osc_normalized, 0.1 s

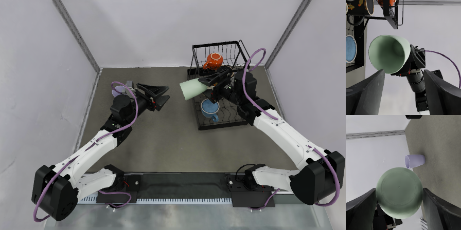R 355 -87 287, 78 53 -33, -21 -27 -94, 60. L 309 74 304, 78 -62 -4, 3 -3 100, 53. Camera -111 21 859, 49 3 -87, 0 -100 -3

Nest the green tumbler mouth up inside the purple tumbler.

[-0.007, 0.002, -0.021, 0.009, 0.007, 0.005, -0.09, 0.002, -0.012, 0.001, -0.003, 0.002, -0.003, -0.27]
